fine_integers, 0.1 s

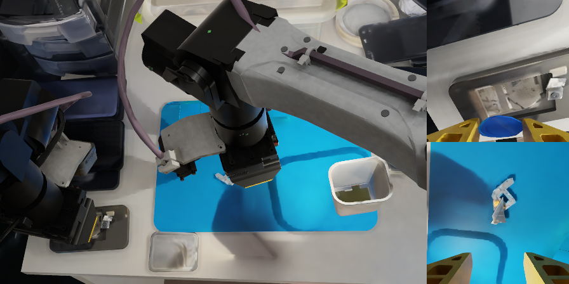R 268 54 73, 0 -1 -100, 95 31 0, 38. L 181 293 37, -4 -1 -100, -17 -99 1, 30. Camera -1 -2 702, 41 15 -90, 6 -99 -13
26795,5414,7275,18375,25403,-75,3815,18109,29340,3659,31188,-2695,-598,3037

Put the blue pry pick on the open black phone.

26613,5821,6222,17894,25729,1,3722,18243,29734,3220,31253,-3365,-230,2656
